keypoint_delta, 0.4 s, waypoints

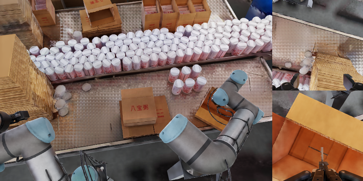R 506 1094 485, 3 100 -6, -98 4 17, 3. L -488 742 261, -16 93 34, -91 0 -42, 87. Camera 1254, 0 88 48, 100 0 0

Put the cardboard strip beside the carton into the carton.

R501603493493501501502500499 L499500499496499500506499502
